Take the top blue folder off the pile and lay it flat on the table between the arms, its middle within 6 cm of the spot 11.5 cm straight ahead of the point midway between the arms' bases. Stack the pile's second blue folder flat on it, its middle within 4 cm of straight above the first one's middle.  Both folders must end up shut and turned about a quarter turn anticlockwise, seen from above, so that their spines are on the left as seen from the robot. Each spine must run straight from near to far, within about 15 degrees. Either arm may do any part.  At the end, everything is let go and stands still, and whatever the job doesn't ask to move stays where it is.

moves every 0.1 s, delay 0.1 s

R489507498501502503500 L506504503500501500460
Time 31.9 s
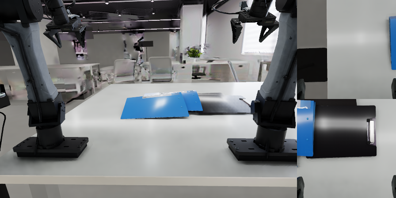C515 R593486419502587548600499497099 L417487430502588548600502492098

R478515495503504507500 L512508507501501500460
R468520492505507510500 L518511510502501500460
R465519489506510512500 L521511510502501499460
R465519489506511513500 L520510509502500499460
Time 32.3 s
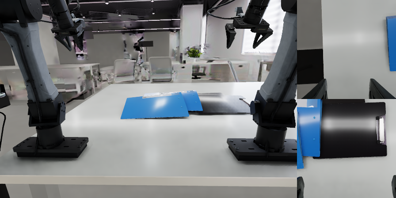C515 R586492418498586551600505496099 L421491432504588547599501489039

R467521490505513514500 L519509509503500500472
R467523490505513514500 L520509509503500500487
R468523491505514514500 L519509508
R469523491505515514500 L519509509503500500500
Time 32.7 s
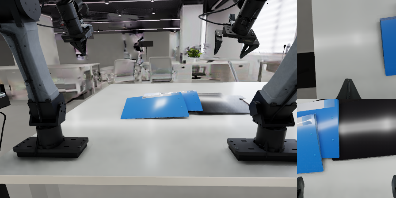C515 R572500416490582557598519490099 L428496436506588548599501486000

R471524491505516515500 L519510510503500500500
R474523492504516514500 L518511509503500500500
R475523492504517515500 L519513510502500500500
R475523494505517515500 L520514511502501500500
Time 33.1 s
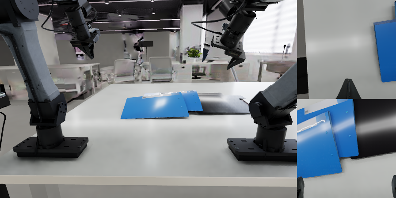C515 R560508413484577562593533484099 L435500439508586550599501484000

R480522494504516514500 L518513511
R480522495505517514500 L519517511501501500500
R478523496506518515500 L521518513502501500500
R483520497505516513500 L518516510
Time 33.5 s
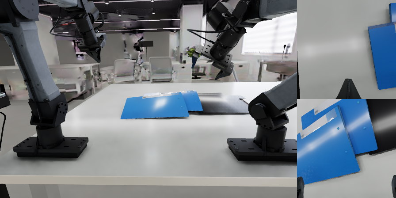C515 R549516411479570568586547478099 L441504443510585552598500481000

R486521498505518514500 L518518511501501500500
R483521499507518516500 L520519513502501500500
R488518498505516513500 L518516510
R488521498504517513500 L519519510500502501500
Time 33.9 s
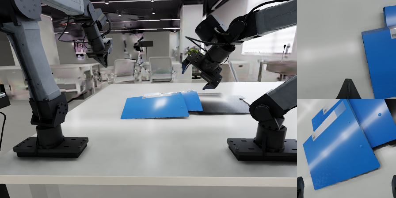C515 R539523409476563574575561473099 L448510447512584553598500478000

R483522500507518515500 L521520513502502500500
R490520500505515511500 L516517510
R494522500504517511500 L517521508501502501500
R489521502507517515500 L520521512503503500500
